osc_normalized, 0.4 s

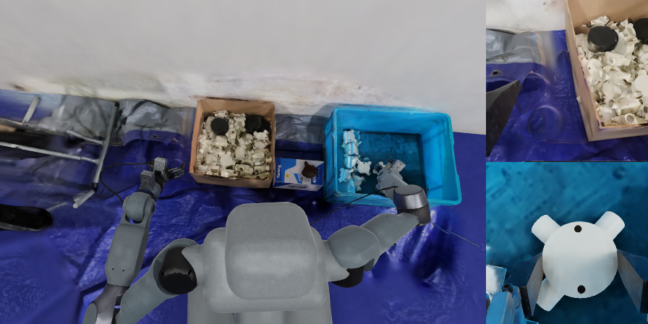R 417 -686 24, 38 -33 -86, -67 -74 0, 58. L 413 334 361, 76 -21 -61, -25 -97 2, 101. Camera 19 40 1552, 30 0 -96, -4 -100 -1

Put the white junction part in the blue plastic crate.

[0.000, 0.000, 0.000, 0.000, 0.000, 0.000, -0.52, 0.000, 0.000, 0.000, 0.000, 0.000, 0.000, -1.00]
